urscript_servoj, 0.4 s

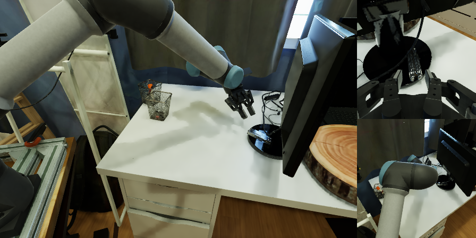R joints -161 -30 65 -124 -140 91, 760 204 94, 24 -73 -64, -95 -31 0, 40. Camera 320 -319 480, 23 80 -56, 96 -28 1
servoj([-2.8105, -0.5221, 1.1372, -2.1644, -2.4432, 1.5912])
rq_move(136)

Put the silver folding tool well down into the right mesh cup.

servoj([-2.8309, -0.5176, 1.2624, -2.4553, -2.4354, 1.3807])
